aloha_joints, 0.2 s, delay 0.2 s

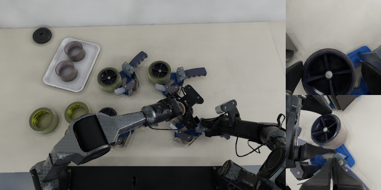R joints -34 81 -16 62 53 -104, 193 -244 82, 34 58 -74, 44 -79 -42, 2. L joints -65 128 -93 7 32 -13, 250 -178 54, 25 -39 -89, -83 -56 1, 97. Camera -4 -14 850, 38 1 -93, -2 -100 -1
[-1.130, 2.243, -1.630, 0.129, 0.556, -0.234, 0.98, -0.587, 1.419, -0.272, 1.077, 0.930, -1.818, 0.02]

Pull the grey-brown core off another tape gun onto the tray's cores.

[-1.127, 2.261, -1.624, 0.142, 0.553, -0.251, 0.99, -0.592, 1.441, -0.240, 1.100, 0.890, -1.843, 0.02]
